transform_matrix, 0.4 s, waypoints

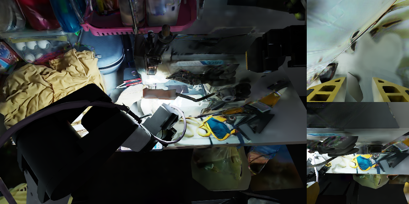R 277 -271 396, 48 0 -88, 1 -100 0, 94. L 291 -85 13, 41 -41 -81, -70 -71 1, 28. Camera 49 -2 649, 49 -5 -87, -6 -100 3
right matrix: 0.877 0.008 0.480 0.277 0.007 -1.000 0.005 -0.271 0.480 -0.001 -0.877 0.396; gripper: 0.094
left matrix: 0.581 -0.703 0.409 0.291 -0.571 -0.711 -0.411 -0.085 0.580 0.006 -0.815 0.013; gripper: 0.028

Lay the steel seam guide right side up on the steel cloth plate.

right matrix: 0.877 0.008 0.481 0.277 0.006 -1.000 0.005 -0.271 0.481 -0.001 -0.877 0.396
left matrix: 0.580 -0.702 0.413 0.292 -0.569 -0.712 -0.412 -0.086 0.583 0.004 -0.812 0.013; gripper: 0.022
